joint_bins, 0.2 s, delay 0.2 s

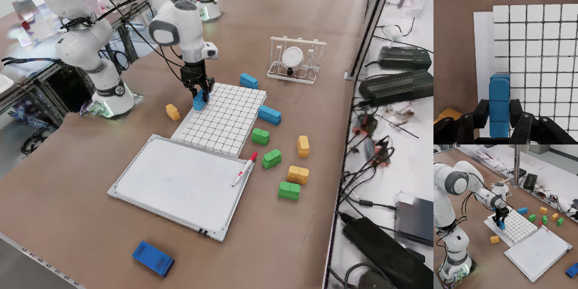R joints 6 -2 6 -150 -1 146 -76, 416 86 78, -2 -2 -100, 100 1 -2, 30. Camera 879 -602 722, -34 56 -76, 91 41 -11

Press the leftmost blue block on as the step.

128 128 128 128 128 129 128 0
